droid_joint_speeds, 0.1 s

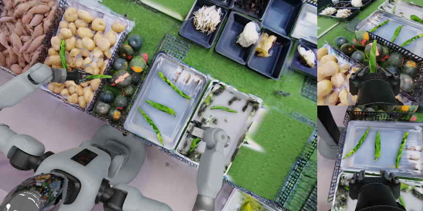R joints -111 -23 57 90 33 4 -68, 424 -401 184, 2 30 -95, 99 10 5, 51. L joints 74 -11 -27 -114 -41 39 41, 438 249 166, 38 -50 -78, -85 -53 -7, 21. Camera 392 -215 1354, 6 2 -100, 44 -90 0

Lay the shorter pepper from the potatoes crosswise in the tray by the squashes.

[0.00, 0.00, 0.00, 0.00, 0.00, 0.00, 0.00, 0.49, -0.28, -0.31, 0.38, 0.09, -0.19, -0.03, -0.23, 1.00]
